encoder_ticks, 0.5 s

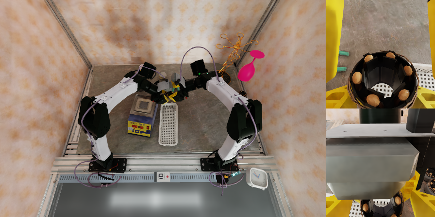R joints 18 102 84 -42 -58 -55, 340 -40 219, -2 89 -46, 100 2 -2, 64. L joints -28 109 92 -44 38 47, 339 -17 174, 1 -73 -69, -100 -3 2, 49. Camera -115 3 852, 49 0 -87, 0 -100 0
2258,3208,3003,1570,1388,1427,64,1735,3288,3096,1543,2482,2578,49

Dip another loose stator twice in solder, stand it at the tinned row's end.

2133,3096,2883,1603,1419,1390,78,1743,3290,3140,1397,2421,2677,8
